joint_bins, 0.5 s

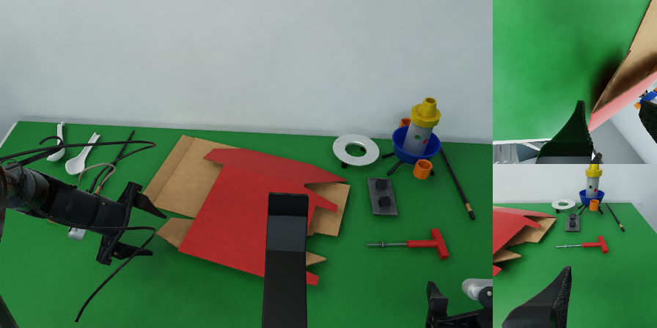R joints 1 1 1 -2 26 1, 166 -305 138, 92 -2 -39, -1 -100 3, 100. L joints 12 97 -41 -63 50 -1, 298 207 77, 25 -64 -73, 79 -30 53, 63. Camera -196 11 752, 71 3 -70, 5 -100 0

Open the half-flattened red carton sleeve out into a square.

128 128 128 128 128 128 255 130 138 124 122 130 129 160
